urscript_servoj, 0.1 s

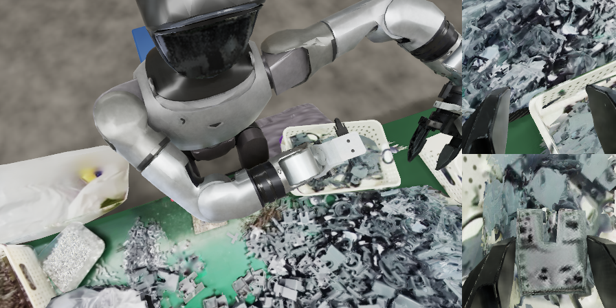R joints -87 17 65 23 77 61 -13, 143 225 88, -3 58 -81, 100 1 -2, 44. L joints 52 97 28 35 -82 -13 -74, 217 368 176, 64 -51 -58, -61 -79 2, 49. Camera 211 -34 668, -26 9 -96, 32 95 0
servoj([-1.5226, 0.2916, 1.1377, 0.3971, 1.3405, 1.0617, -0.2203]) # right
rq_move(118) # right
servoj([0.9046, 1.6858, 0.4949, 0.6177, -1.4321, -0.2311, -1.2997]) # left
rq_move(102) # left

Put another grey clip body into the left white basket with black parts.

servoj([-1.5083, 0.3491, 1.2168, 0.5165, 1.2585, 0.9674, -0.1351]) # right
rq_move(255) # right
rq_move(100) # left
